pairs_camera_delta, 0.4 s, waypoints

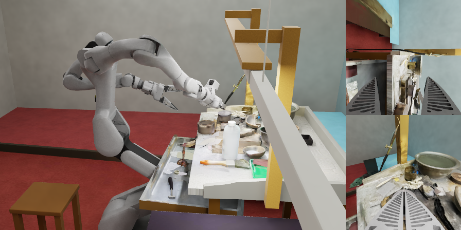R 276 -40 1920, 56 26 79, 76 21 -61, 0. L 45 -91 2127, 93 36 2, 34 -87 -35, 119. Camera 938, 0 -94 -34

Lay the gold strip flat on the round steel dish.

R: position x=-2 y=+9 z=+21 rotation rx=+0.3 ry=+0.1 rz=+0.4 grip=-1
